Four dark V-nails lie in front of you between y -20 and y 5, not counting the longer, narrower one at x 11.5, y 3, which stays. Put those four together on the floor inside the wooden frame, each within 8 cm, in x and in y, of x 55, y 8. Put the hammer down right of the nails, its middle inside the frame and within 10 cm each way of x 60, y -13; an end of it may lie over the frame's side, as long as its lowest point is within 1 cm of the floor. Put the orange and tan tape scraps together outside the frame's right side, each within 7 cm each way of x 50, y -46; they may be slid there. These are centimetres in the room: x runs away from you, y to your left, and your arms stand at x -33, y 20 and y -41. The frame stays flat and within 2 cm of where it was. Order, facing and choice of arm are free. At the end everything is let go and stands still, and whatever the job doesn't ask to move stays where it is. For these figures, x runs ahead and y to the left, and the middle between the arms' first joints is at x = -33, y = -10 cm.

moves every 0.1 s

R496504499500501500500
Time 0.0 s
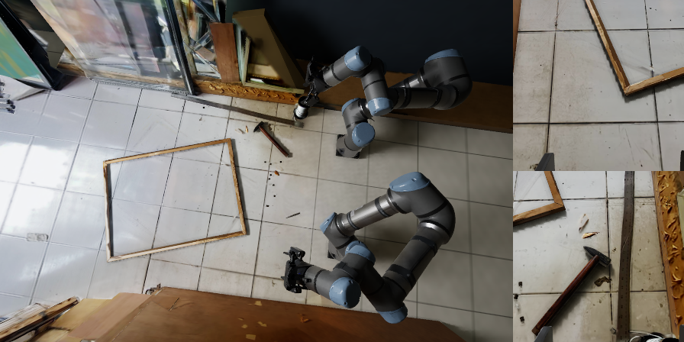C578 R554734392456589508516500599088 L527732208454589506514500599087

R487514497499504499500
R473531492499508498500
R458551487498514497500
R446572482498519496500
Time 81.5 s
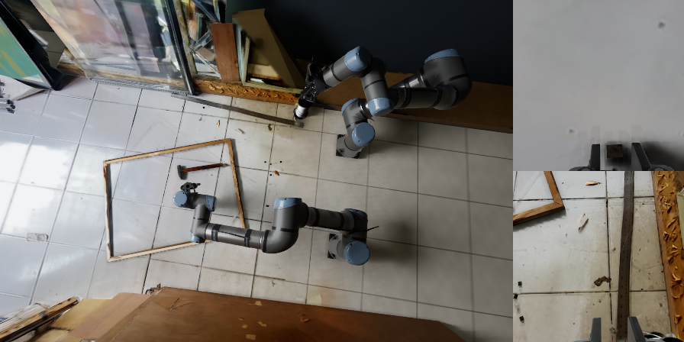C578 R554734392456589508516499599022 L416834274501600500598499520025

L500485501
L499488500
L499492500
L500495500
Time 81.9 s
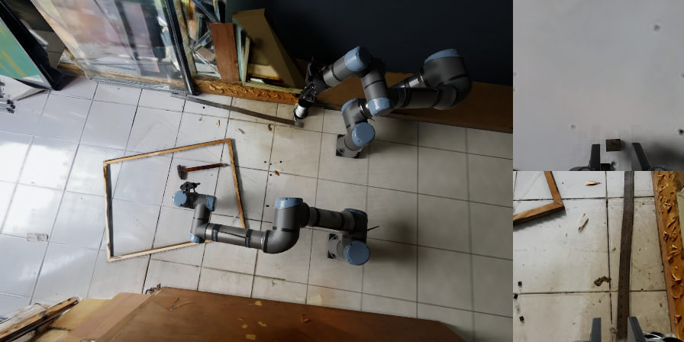C578 R554734392456589508516499599022 L416831274500600500598500520025

L500496500
L499497500
L499497500
L499498500
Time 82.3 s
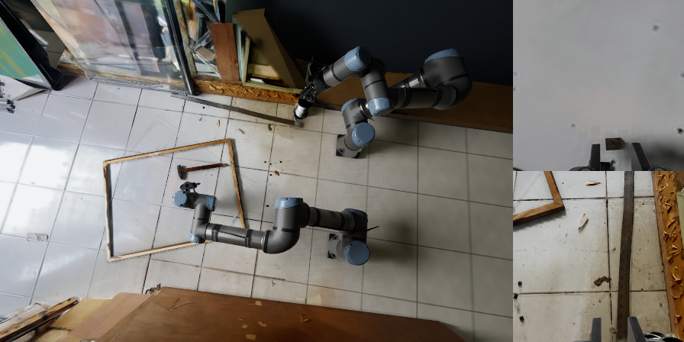C578 R554734392456589508516499599022 L416831274500600500598500520025

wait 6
L503500503
L510498510500499499500
L521495522500497499500
L536492536500495499500
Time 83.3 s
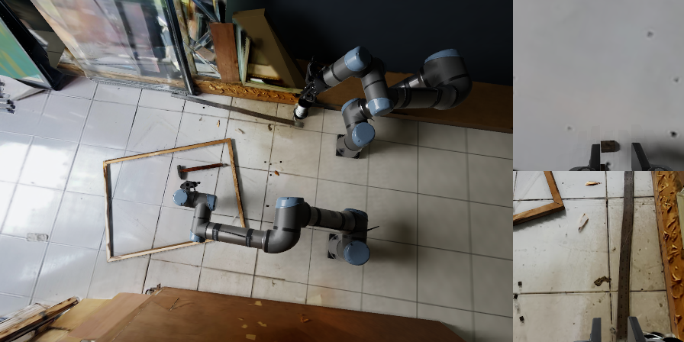C578 R554734392456589508516499599022 L417830277500600500598500521025

L552489549500493500500
L570486559500490500500
L587485566500489500500
L604485570500487500500
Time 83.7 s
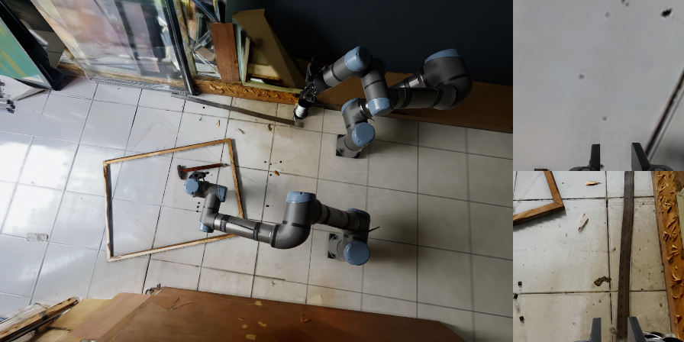C578 R554734392456589508516499599022 L429827288500600500596500527025

L585489554500490500500
L596489552500489500500
L607491549500488500500
L625492547500487500500
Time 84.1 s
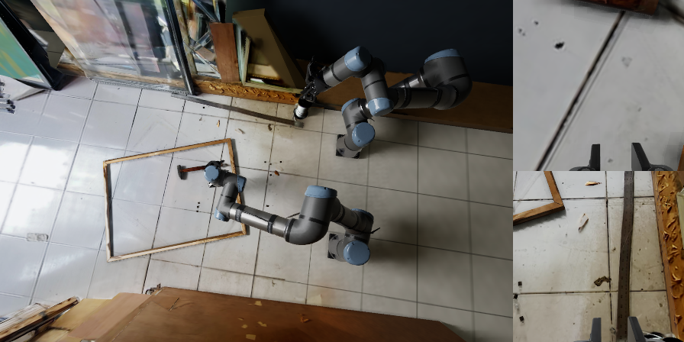C578 R554734392456589508516499599022 L455823303500600500593500538025

L602494536500489500500
L611496531500489500500
L617498525500489500500
L627500520500488500500
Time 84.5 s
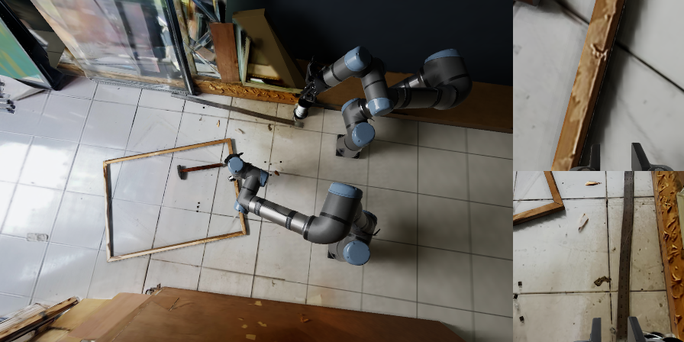C578 R554734392456589508516499599022 L482822312500600500589500546025

L601501514500491500500
L601503508500491500500
L595504503500491500500
L592505499500491500500
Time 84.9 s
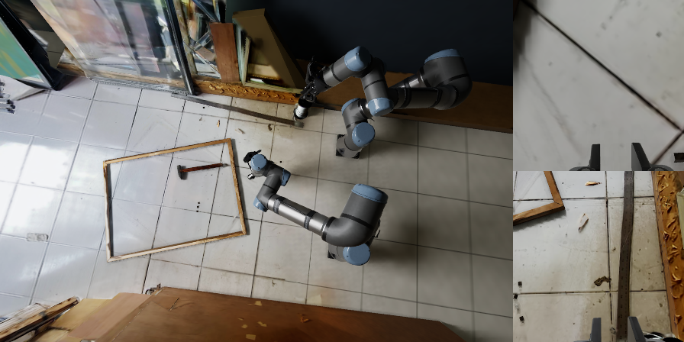C578 R554734392456589508516499599022 L507822315500600500585500553025

L582506497500492500500
L564505496500494500500
L543504497500496500500
L526503498
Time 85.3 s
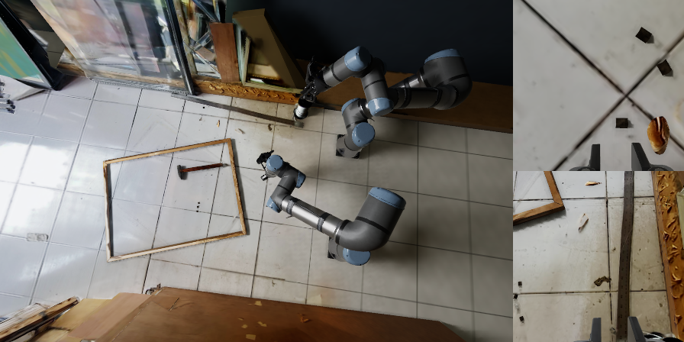C578 R554734392456589508516499599022 L523823314500600500581500558025

L514502499
L507502499
L504502499
L502502499
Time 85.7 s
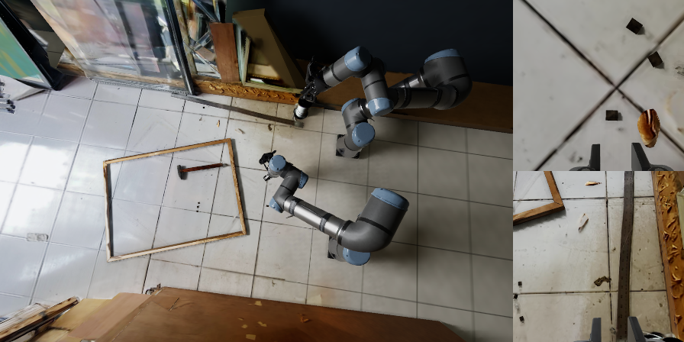C578 R554734392456589508516499599022 L526823314500600500581500559025

hold
hold
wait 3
L496512504
L492536510500497500500
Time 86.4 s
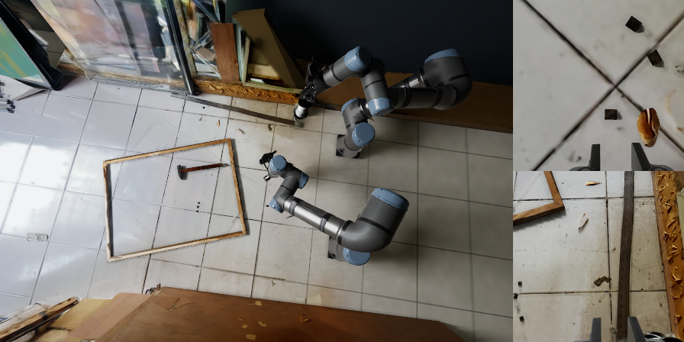C578 R554734392456589508516499599022 L526824314500600500581500559025

L490548513500496500500
L492543511500496500500
L495531508500497500500
L497518505
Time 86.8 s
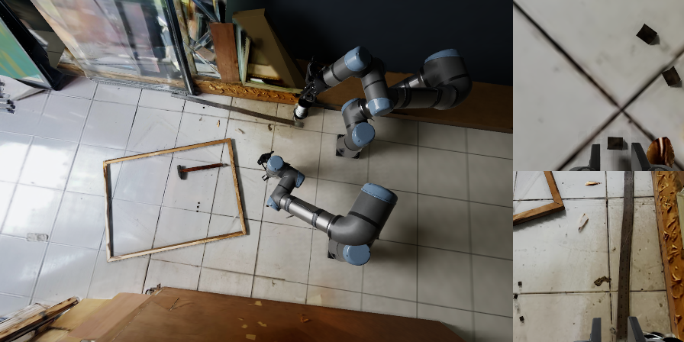C578 R554734392456589508516499599022 L524833316500600500579500561025

L499510503
L499505502
L500502501
hold
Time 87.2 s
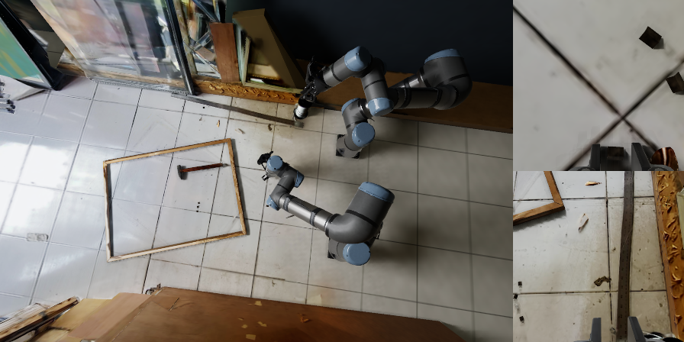C578 R554734392456589508516499599022 L524836317500600500579500562025

hold
hold
hold
hold
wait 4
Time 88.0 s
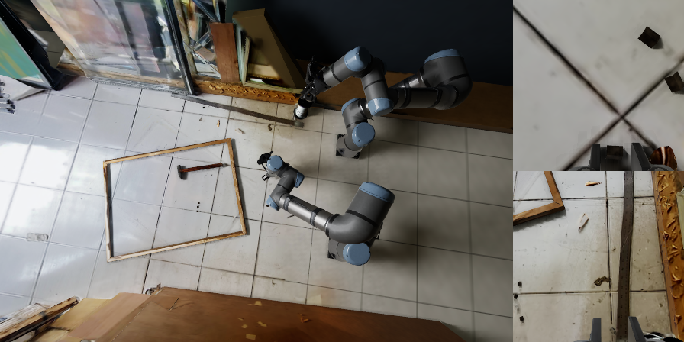C578 R554734392456589508516499599022 L524835317500600500579500562025

hold
hold
L500501500500500500474
L500501500500500500474
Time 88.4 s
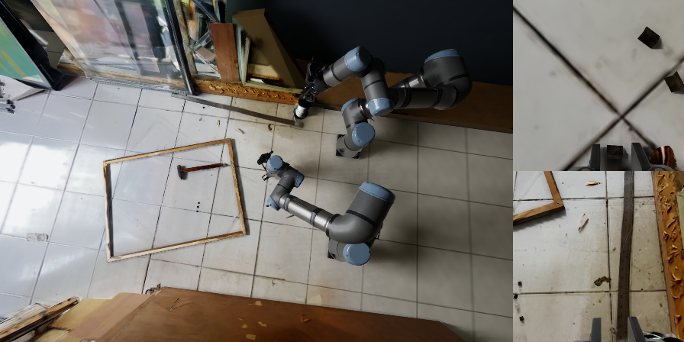C578 R554734392456589508516499599022 L524835317500600500579500562025

L500501500500500500474
hold
L500501500500500500488
L500501500500500500490
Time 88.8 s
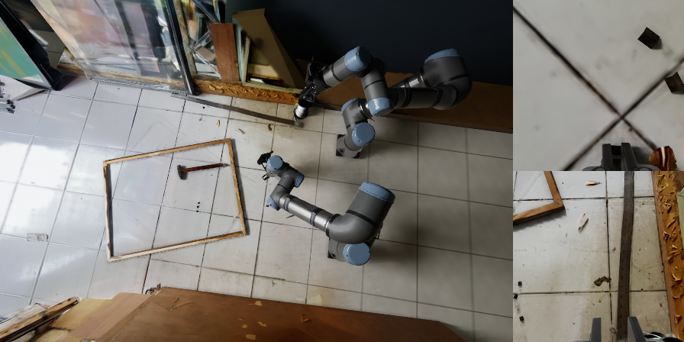C578 R554734392456589508516499599022 L524835317500600500579500562010

L500501500500500500490
L496487501500500500490
L491459501
L489443501
L489447502
L492460501
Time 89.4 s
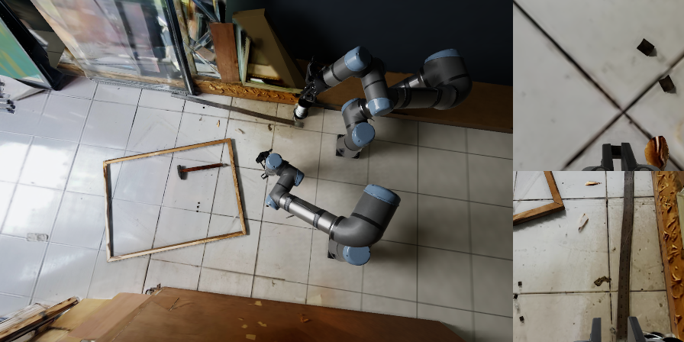C578 R554734392456589508516499599022 L522826318500600500579500562010

L495476501
L497486500
L498492500
L499495500
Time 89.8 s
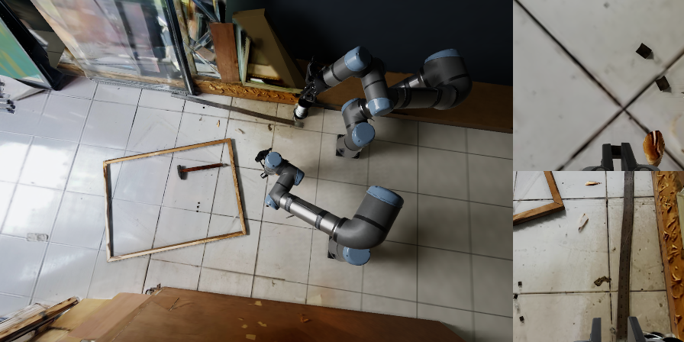C578 R554734392456589508516499599022 L521822318500600500579500562010

L499496500
L499498500
hold
hold
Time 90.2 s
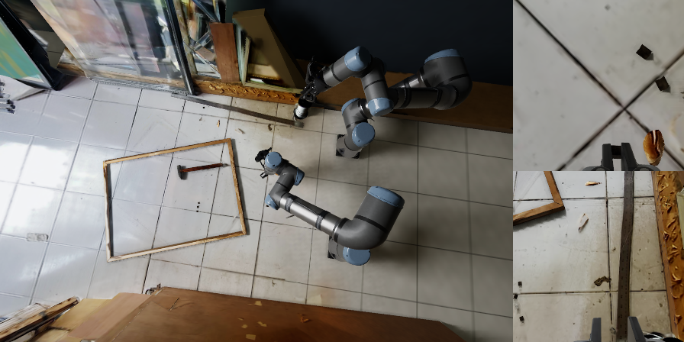C578 R554734392456589508516499599022 L521821318500600500579500562010

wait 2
L496501501
L484501502
L464500503
L441501503499499499490
L418501501
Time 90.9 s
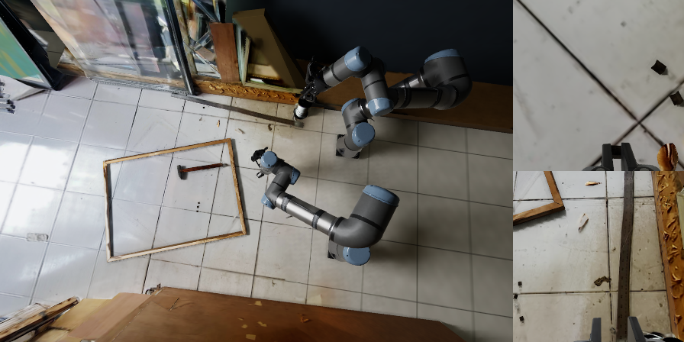C578 R554734392456589508516499599022 L513820318499600500579500562010

L396503497499498499490
L379505491
L365509482500498500490
L394508483
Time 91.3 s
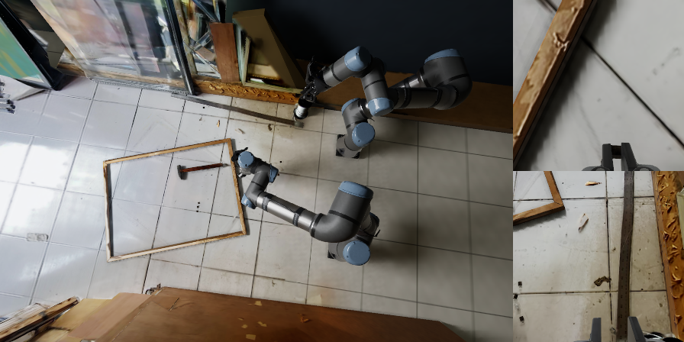C578 R554734392456589508516499599022 L486821317500600500578500563010

L389512475500498500490
L387515467
L378519456500498499490
L403517463
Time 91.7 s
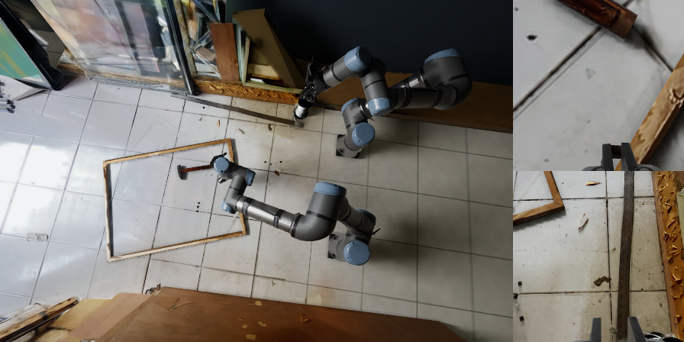C578 R554734392456589508516499599022 L458823310500600500577500564010

L404520455500498499490
L408522450
L408524443500498499490
L413526439
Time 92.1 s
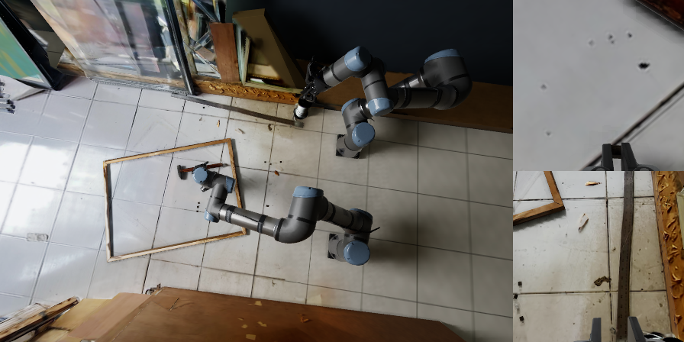C578 R554734392456589508516499599022 L435828298500600500576500565010

L424525441500498500490
L440522448
L457518461
L473513474
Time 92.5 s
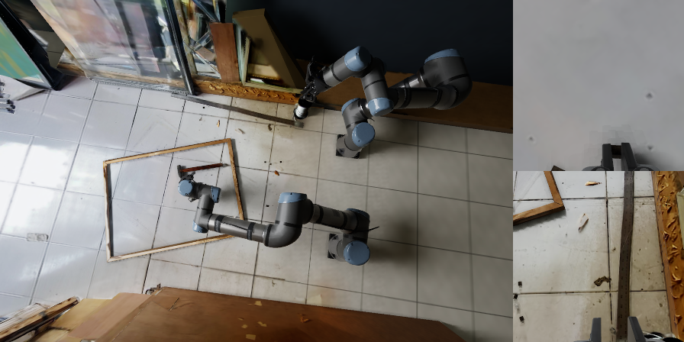C578 R554734392456589508516499599022 L419832286500600500575500566010

L485509485
L493506492
L497505496
L500504499
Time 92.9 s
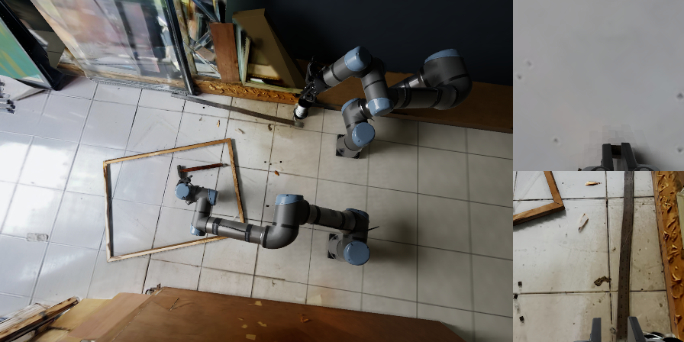C578 R554734392456589508516499599022 L416834283500600500575500566010

L501503500
L502501501
L502500501
L502499501
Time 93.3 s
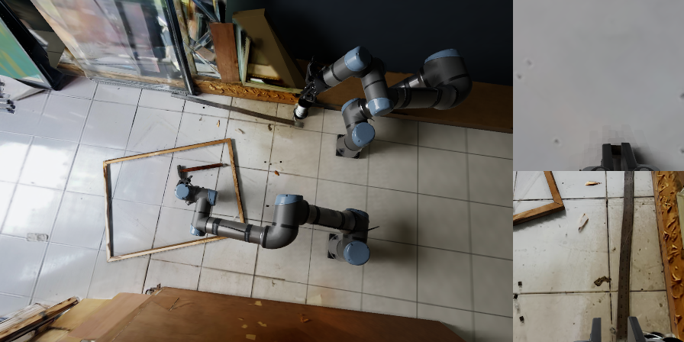C578 R554734392456589508516499599022 L416834283500600500575500566010

L502499501
L501498501
L500497502
L499496502
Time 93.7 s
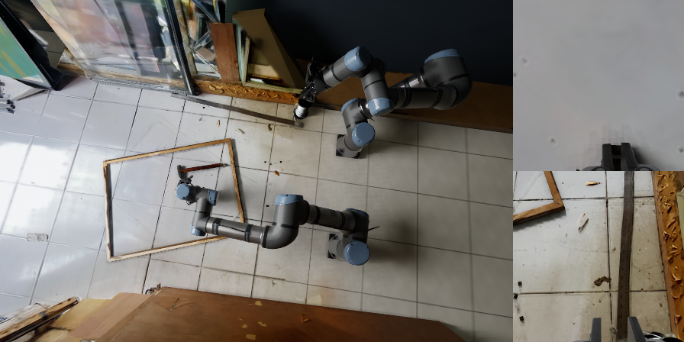C578 R554734392456589508516499599022 L417835283500600500575500566010

L499497501
L499498500
hold
hold
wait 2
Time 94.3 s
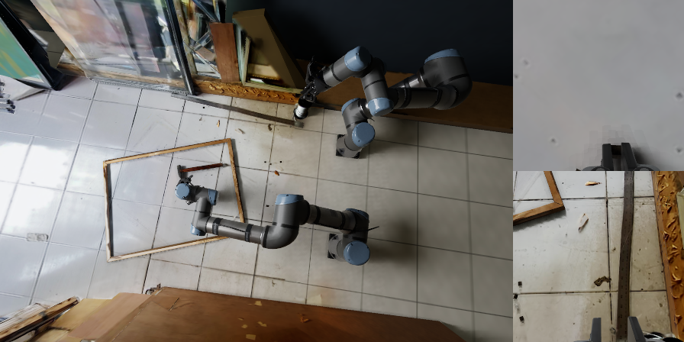C578 R554734392456589508516499599022 L417834283500600500575500566010

hold
L500501500500500499516
L500501500500500499516
L500496500500500499516
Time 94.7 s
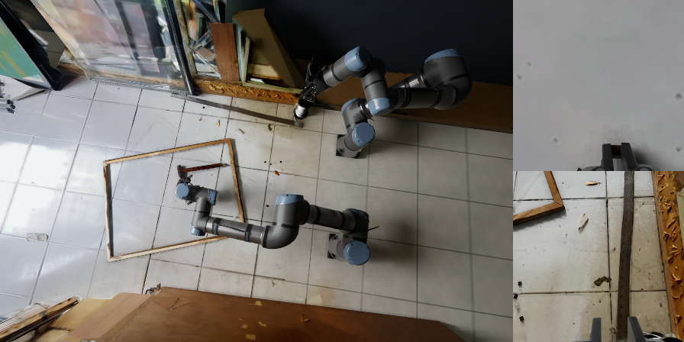C578 R554734392456589508516499599022 L416833283500600500575500566014

L501492499500500499516
L501487499500500499508
L501482500
L501481500
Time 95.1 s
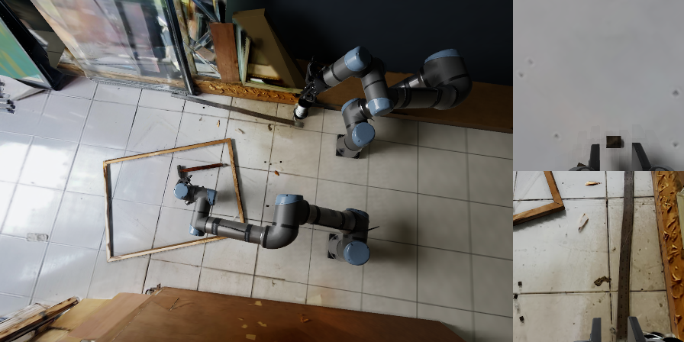C578 R554734392456589508516499599022 L417831283501600500575499566026

L500484500
L500488500
L500493500
L500495500
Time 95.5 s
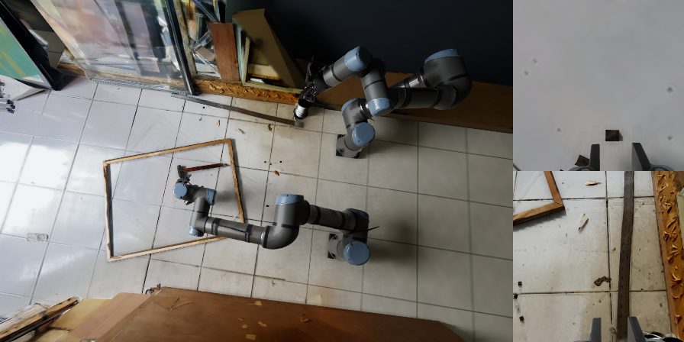C578 R554734392456589508516499599022 L417828283501600500575499566026

L500496500
L499497501
L500497500
L500499500
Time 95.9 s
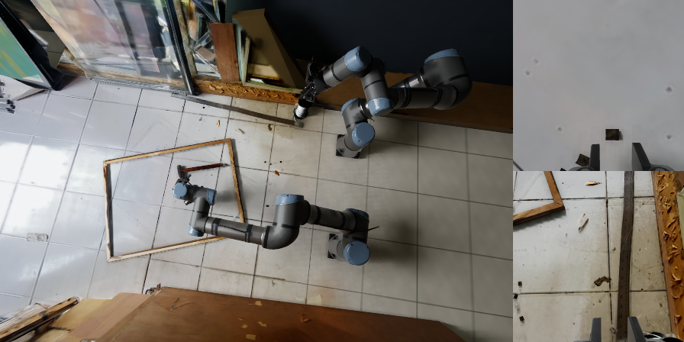C578 R554734392456589508516499599022 L417828283501600500575499566026

L500499500
hold
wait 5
L501501502500499500500
L504501506499498501500
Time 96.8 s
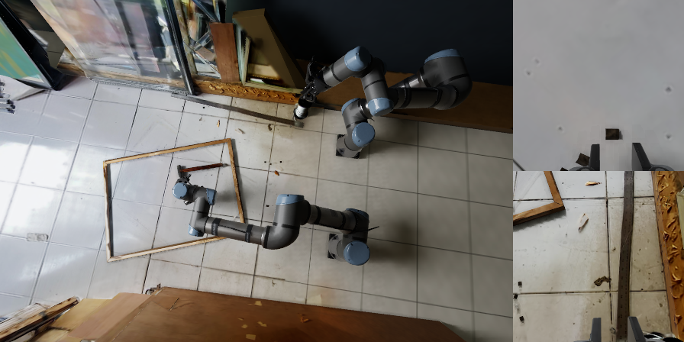C578 R554734392456589508516499599022 L417828283501600500575499566026

L509501512498496501500
L515501520496494501500
L522500528495492502500
L530500536493489503500
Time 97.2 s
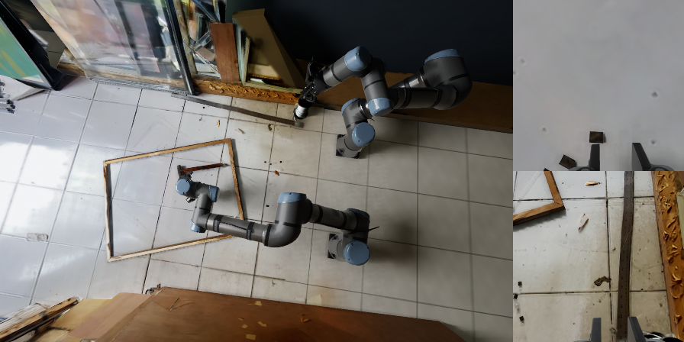C578 R554734392456589508516499599022 L420828287500600498572502570026

L538500543492487504500
L546500549491485505500
L553500553491483507500
L561500556490481508500
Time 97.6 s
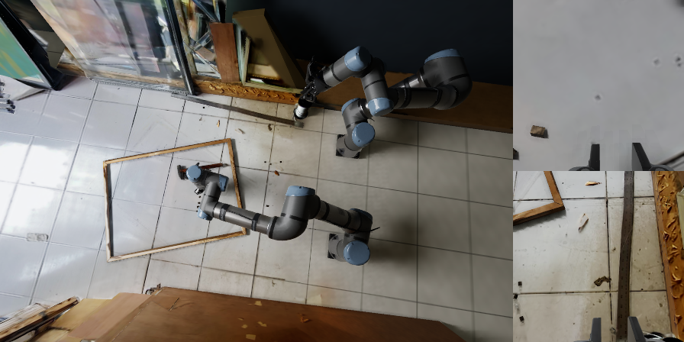C578 R554734392456589508516499599022 L428828296497600491564508576026

L568499558490479510500
L575498558490478512500
L582497557490477514500
L588496555491476517500
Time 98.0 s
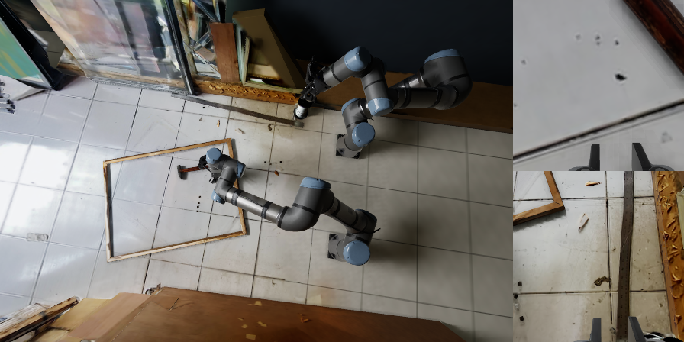C578 R554734392456589508516499599022 L447828312490598480546522586026

L593495552492475519500
L597494547494475521500
L601493542496475523500
L603492536497476524500
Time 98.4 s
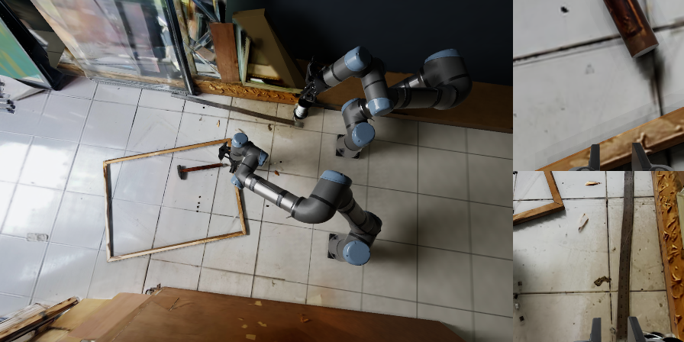C578 R554734392456589508516499599022 L470827324480594472523533592026

L604491530499476526500
L604490524501477527500
L603489518503478527500
L601488512505479527500
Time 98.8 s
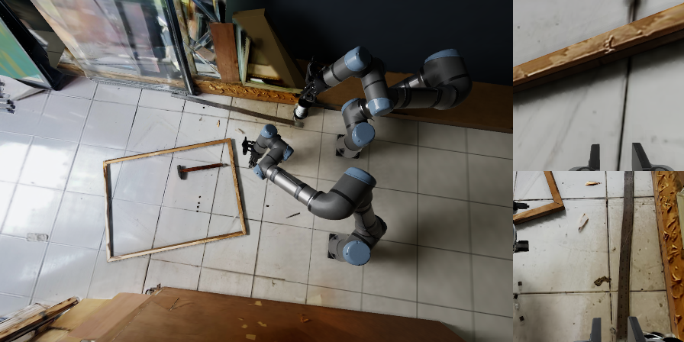C578 R554734392456589508516499599022 L495825330466588466497535593026

L598488506507481527500
L594487501509482527500
L588487496510484526500
L582487492511485525500
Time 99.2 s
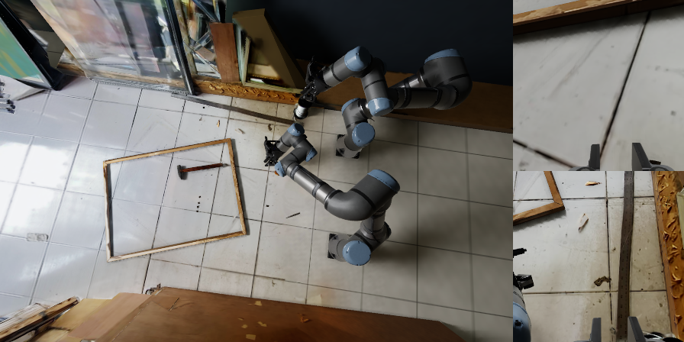C578 R554734392456589508516499599022 L518822331452581465476526593026

L575487489511487523500
L568488487511488521500
L560489487511490519500
L552490487511492517500
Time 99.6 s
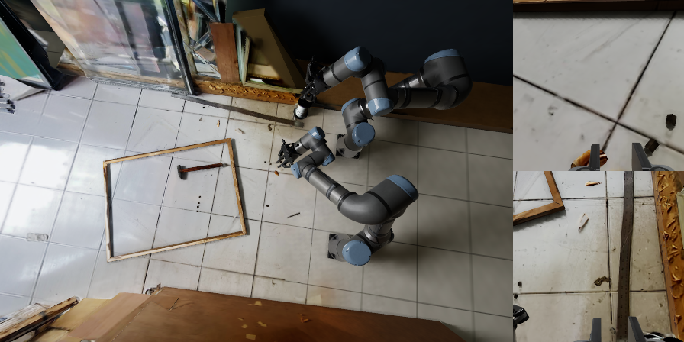C578 R554734392456589508516499599022 L533820329443575466464514592026

L543491488510493514500
L534493490508495511500
L524494492506496508500
L515496495504498505500
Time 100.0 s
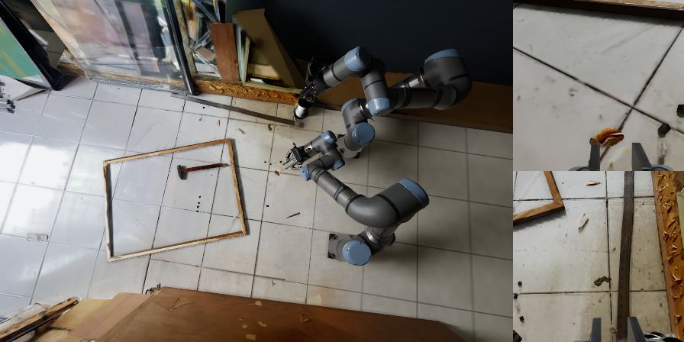C578 R554734392456589508516499599022 L543818326436570469458502591026

L509498497502499503500
L504499499
L502499500
hold
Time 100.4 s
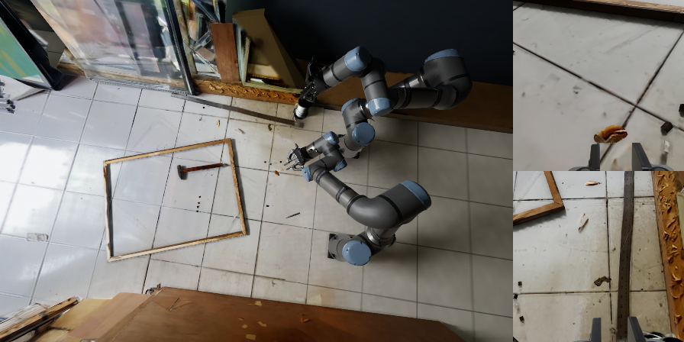C578 R554734392456589508516499599022 L545817325435570469457500590026

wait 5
L497505499
L491518497
L483533494500502500500
L476548489500503500500
L474553486500504500500
